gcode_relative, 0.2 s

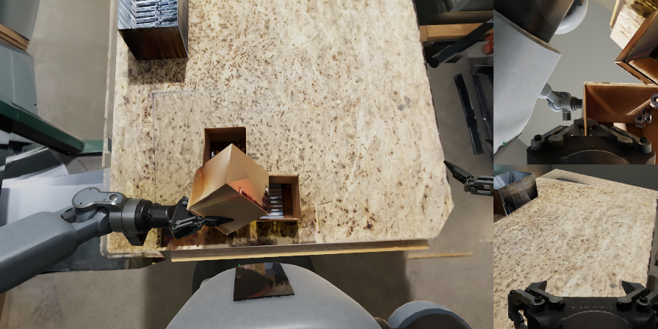R 295 -458 260, 75 29 -60, 37 -93 1, 103. L 202 44 227, -13 -99 10, 81 -17 -56, 3. Camera 171 10 861, 22 -2 -98, -10 -100 0

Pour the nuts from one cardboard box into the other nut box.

T2 G91 G1 X-5.4 Y14.4 Z-1.8 A-7.6 B-2.6 C-0.1 S0.0
